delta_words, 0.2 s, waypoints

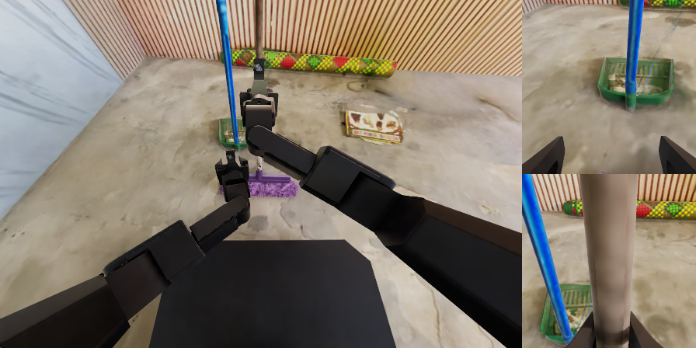R -6 321 474, 0 29 96, 100 1 0, 18. L -114 511 358, -24 29 92, 97 7 23, 65. Base. Camera 808, 0 86 50, 100 0 0

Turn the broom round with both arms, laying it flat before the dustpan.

R down 1 tipnear 1 close 18 L right 27 down 15 near 4 ccw 1 open 2 B500500500
